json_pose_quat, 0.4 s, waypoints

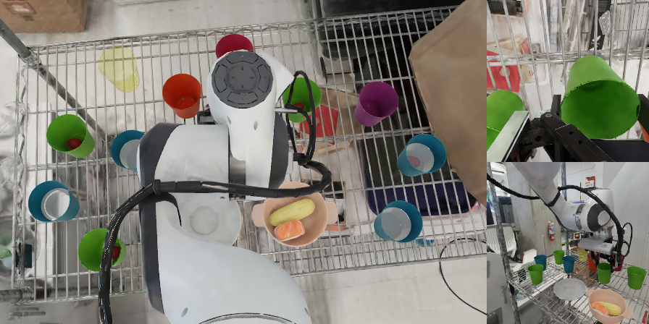R 808 -20 70, 19 0 -98, 2 100 1, 74. Camera 531 -2 855, 25 -2 -97, -8 -100 0
{"arm": {"position": [0.808, -0.020, 0.070], "rotation": [0.094, 0.012, 0.996, 0.002], "gripper": 0.074}}

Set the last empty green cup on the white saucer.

{"arm": {"position": [0.797, -0.017, 0.102], "rotation": [0.091, 0.006, 0.996, -0.001], "gripper": 0.034}}
